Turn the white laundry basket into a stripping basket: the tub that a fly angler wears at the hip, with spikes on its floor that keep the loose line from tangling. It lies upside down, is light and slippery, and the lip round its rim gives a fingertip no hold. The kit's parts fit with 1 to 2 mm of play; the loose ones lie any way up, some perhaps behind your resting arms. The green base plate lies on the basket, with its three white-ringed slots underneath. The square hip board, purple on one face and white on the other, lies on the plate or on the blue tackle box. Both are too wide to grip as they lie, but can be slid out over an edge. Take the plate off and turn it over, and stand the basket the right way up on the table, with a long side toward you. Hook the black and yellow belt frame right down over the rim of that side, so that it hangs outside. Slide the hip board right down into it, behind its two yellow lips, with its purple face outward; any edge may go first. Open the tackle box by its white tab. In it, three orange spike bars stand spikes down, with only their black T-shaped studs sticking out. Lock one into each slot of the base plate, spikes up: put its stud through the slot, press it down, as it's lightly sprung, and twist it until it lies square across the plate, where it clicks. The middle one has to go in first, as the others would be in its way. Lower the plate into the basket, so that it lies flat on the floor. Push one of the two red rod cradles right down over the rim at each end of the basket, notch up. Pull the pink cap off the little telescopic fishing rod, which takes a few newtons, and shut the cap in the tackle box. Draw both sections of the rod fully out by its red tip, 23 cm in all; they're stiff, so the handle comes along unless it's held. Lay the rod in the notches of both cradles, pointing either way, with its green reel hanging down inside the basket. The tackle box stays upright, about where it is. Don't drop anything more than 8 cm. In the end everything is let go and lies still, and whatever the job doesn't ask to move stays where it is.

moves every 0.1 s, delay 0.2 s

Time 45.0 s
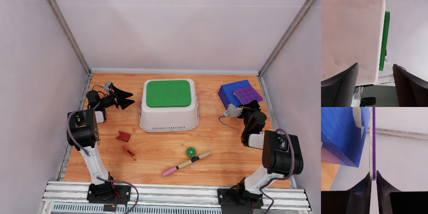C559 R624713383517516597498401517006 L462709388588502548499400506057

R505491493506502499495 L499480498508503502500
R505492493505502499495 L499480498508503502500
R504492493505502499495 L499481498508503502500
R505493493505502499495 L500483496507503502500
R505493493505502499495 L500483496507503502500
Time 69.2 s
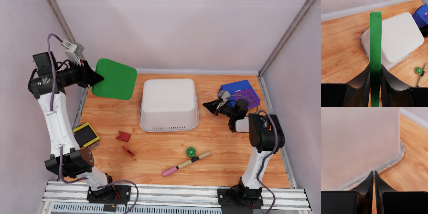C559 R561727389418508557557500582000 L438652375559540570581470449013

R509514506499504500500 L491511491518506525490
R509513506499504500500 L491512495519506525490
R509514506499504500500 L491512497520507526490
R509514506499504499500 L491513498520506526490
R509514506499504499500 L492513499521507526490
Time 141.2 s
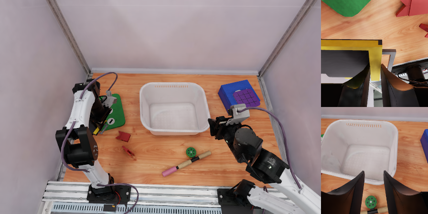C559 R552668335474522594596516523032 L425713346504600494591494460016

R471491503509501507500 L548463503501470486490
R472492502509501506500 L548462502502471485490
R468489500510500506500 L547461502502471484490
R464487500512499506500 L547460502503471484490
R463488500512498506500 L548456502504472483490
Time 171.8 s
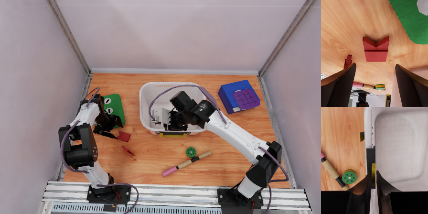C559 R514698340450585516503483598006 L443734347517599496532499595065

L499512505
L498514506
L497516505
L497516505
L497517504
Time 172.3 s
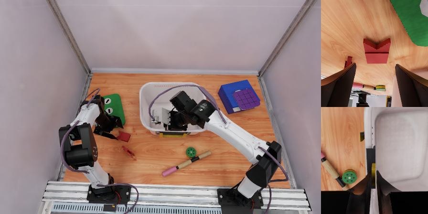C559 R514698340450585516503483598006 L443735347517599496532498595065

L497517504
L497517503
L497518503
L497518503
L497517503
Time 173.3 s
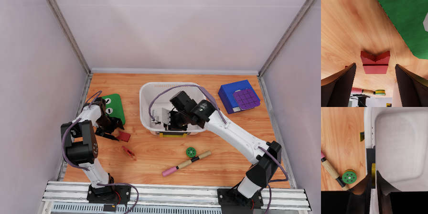C559 R514698340450585516503483598006 L443741347517599496532499595065

L497517502
L497517503
L497517503
L498517503
L498518502
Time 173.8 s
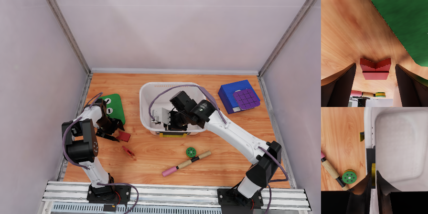C559 R514698340450585516503483598006 L443744347517599496532499595065

L500500500
hold
L500500500
hold
R500500500501500501522 L499500502501500500460
R500500500501500501522 L499500502501500500460
R503488499500500500520 L499500501501500500460
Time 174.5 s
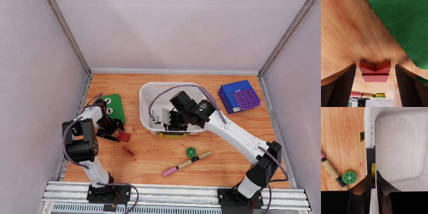C559 R514698340450585516503483598007 L443745347517599496532499595060

R506476498 L499500502501500500460
R510461497500501501500 L500487501501500500460
R514456495 L500474501501500500460
R524472495497505504500 L500460501
R530490496494509508500 L500448503503501500490
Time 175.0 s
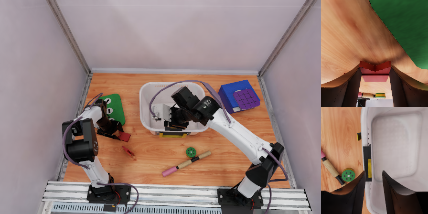C559 R514689341448583519504480598027 L443745347517598495532499595043

R527504494493509507500 L501457503
R525502495494511512500 L509461496505506499490
R517495499497512517500 L517464491507511499490
R511496498498509516500 L517468491507511499490
R514495502498512518500 L523464493511515498490
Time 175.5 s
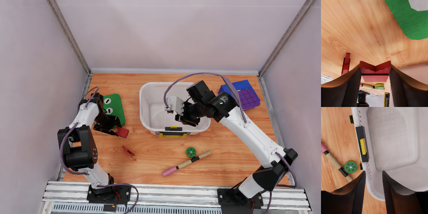C559 R525686342446582521516486598027 L443731347516599500533495594043

R514496504498513520500 L525464493513517497490
R510499502498510517500 L522472496511515497490
R512497503498511518505 L525469496513516496490
R512496505499512520505 L528468496514518496490
R508499501499509516500 L523474498511515496490
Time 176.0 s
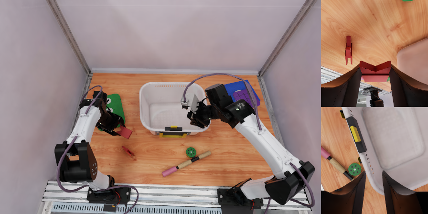C559 R535687343438573528535493593027 L450719344517598509547484587043

R510498501499509516500 L526471499514517496490
R508496504500509517500 L527468501515518496490
R511500503499511518500 L533464502518521496490
R515502503498512519500 L537459503521523496490
R514500504499512519500 L537459505522523495490
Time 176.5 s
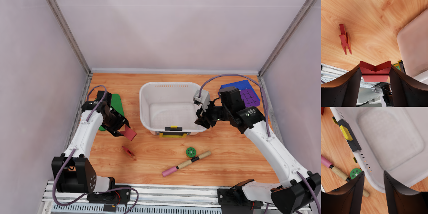C559 R541688345432563536549502587031 L458710340521596517562473574043

R513500504499512519500 L537461506522522495490
R513500504499512520500 L537463509522523495490
R514501504499512520500 L538463512523523495490
R515502504500512520505 L539463515524523495490
R515501505500513520505 L540463517525523494490
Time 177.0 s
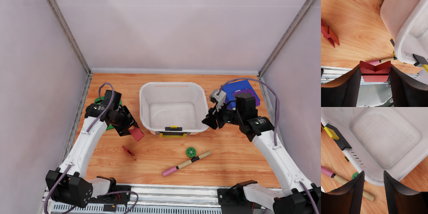C559 R550691347430552548563516576031 L470699337530591529578459548043

R514501505500512520505 L541464518526523494490
R514501505500512520500 L542464520526523493490
R514502505500512519500 L543464521527524493490
R514502504500512519500 L544463522528524492490
R514502504501512518500 L542466523526523492490
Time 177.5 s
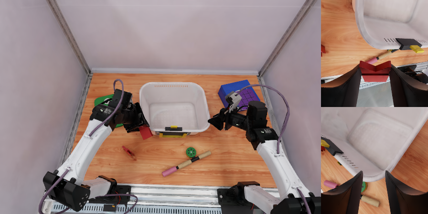C559 R559694349431540560572533561037 L482692338541584536585451518043

R515502504501511518500 L541469523525521493490
R515502504501511517500 L541470524524521493490
R515503505501512517500 L544472526525522493490
R516503505501512517500 L547473527525524493490
R517504504502513518500 L548474528526525492490
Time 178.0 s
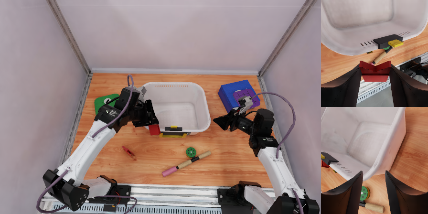C559 R567698351437530572575549545037 L493686341553574541584447487043

R518504505502514518505 L550473528527525492490
R520505505501514519505 L550473528528526491490
R522505507501515519505 L552473529528526491490
R524508508500517520500 L552473530528526491490
R524511508500518520500 L553475530529526491490
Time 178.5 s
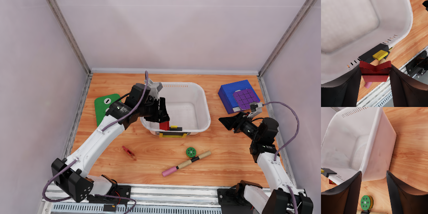C559 R576702353447521582570565529041 L506684346565565539575451456043

R526511508500519520500 L553476529529526490490
R527508509500519520500 L553478529529527490490
R529507509501520520500 L553478530529527490490
R530506509501521520500 L553479531529527490490
R530507508501521519500 L553481530529527490490
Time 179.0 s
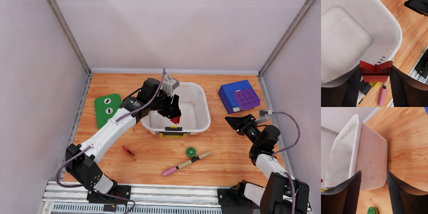C559 R585708356461516591556582510042 L520684354577555533558461429043

R531506508501521519500 L553483530529528490490
R531506507502521519500 L553485530529528490490
R531506507501521519500 L552488530528528490490
R532507506501522519500 L552490529528528490490
R533504507501522519500 L548491526526526491490
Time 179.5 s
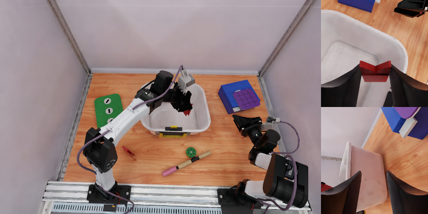C559 R596715360481515597536593493042 L535686364586546521535477409043

R534505507501522519500 L544492522525524491490
R533505507501521518500 L532490512519519492490
R531503507502520516500 L522488504514514493490
R526498507503517512500 L514487499509510493490
R521493510504513508500 L512485499507507494490
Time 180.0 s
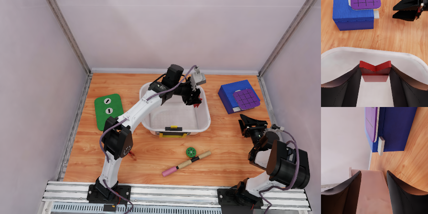C559 R607722363500519598510598481042 L547689373591539510513495401043

R517489513506510505500 L512487499506506494490
R514489514506507503500 L511487500506506494490
R510491509505506501500 L511488500506506494490
R506491508505504500500 L511487500506506494490
R504489508505503499500 L511488500505505494490
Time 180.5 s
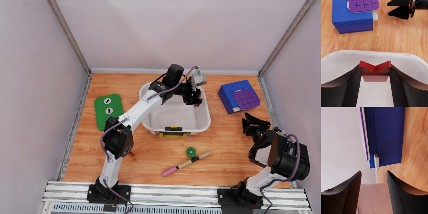C559 R614724366511521597497598479042 L548688373592538508510498401043

R503490510505502499500 L511488500505505494490
R501490511505502498500 L511488500505505494490
R500492509504501499500 L511488500505505494490
R498492506504501499500 L511488500505505494490
R499492504504501499500 L511488500505505494490
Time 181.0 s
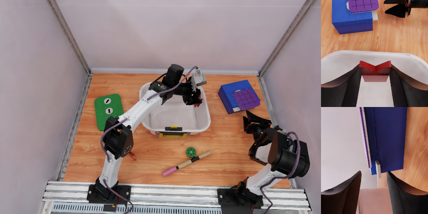C559 R616724369513521597496598480042 L548688373592538508510498400043

R499492502504501499500 L511488501505504495490
R498493502504501499500 L509490502505503496490
R498492502504501499500 L506495502504502497490
R498491502504501498500 L503499502
R498490502504501498500 L502500503
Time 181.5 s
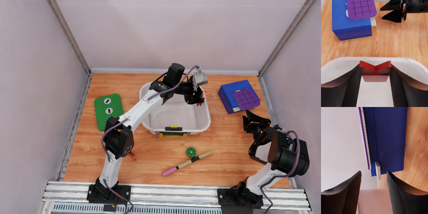C559 R616724370513521597496598479042 L550685373594534506506500400043

R499490502504501498500 L501502502
R498490502504501498500 L501502502
R498490502504501498500 L501502502
R498490501504501498500 L501503502
R498490501504501498500 L501503502
R498490501504501498500 L501503502
R498490501504501498500 L501503502
R498490501504501498500 L501503502
R498490501504501498500 L501503502
R498490501504500498500 L501503502
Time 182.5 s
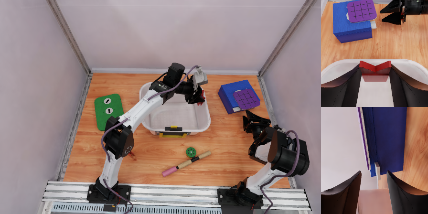C559 R616725370513521597496598479042 L551684373594533506505501400043

R499491500504500499500 L501503502
R500493500503500499500 L501503502
R500495499 L501503502
R500496499 L501503502
R500497499 L501503502
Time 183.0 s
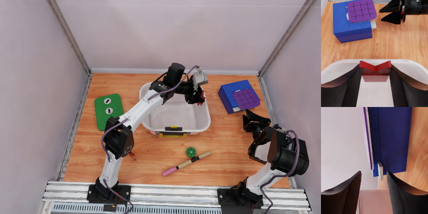C559 R616723371513519597497598481042 L551684373594533506505501400043

R500497499 L501503502
R500497499 L500503502
R500497499 L500503501
R500497499 L500502501
R500497499
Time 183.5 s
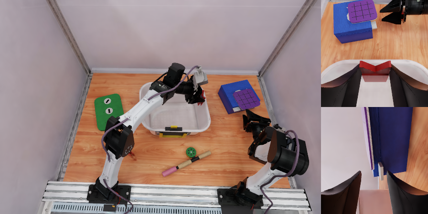C559 R616723371513519597497598482042 L551684373594533506505502400043

R500497499 L500502500
R500497499 L509502501
R500497499 L518502502
R500497499 L518501502
R500497499 L519501502499499502490
R500498499 L515500503498497502490
L513499506498496502490
L508503504497495503490
